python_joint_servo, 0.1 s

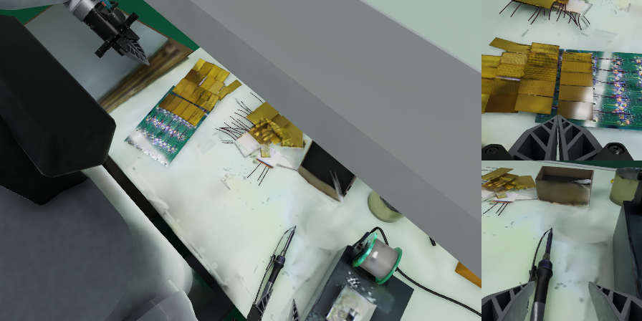R joints 8 98 -69 -133 4 -14 38, 135 -198 83, 81 31 -50, 36 -93 0, 40. L joints 156 -8 -130 -80 -43 -18 -69, 292 415 108, 23 -66 -72, -95 -33 -1, 0. Camera 72 -155 706, 30 31 -90, 71 -70 0
right.servo_j([0.132, 1.712, -1.196, -2.330, 0.061, -0.238, 0.663])
right.gripper.move(0.040)
left.servo_j([2.730, -0.144, -2.269, -1.393, -0.746, -0.310, -1.200])
left.gripper.move(0.000)

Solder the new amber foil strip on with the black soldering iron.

right.servo_j([0.178, 1.764, -1.291, -2.237, -0.054, -0.277, 0.603])
left.servo_j([2.740, -0.111, -2.255, -1.412, -0.711, -0.347, -1.212])
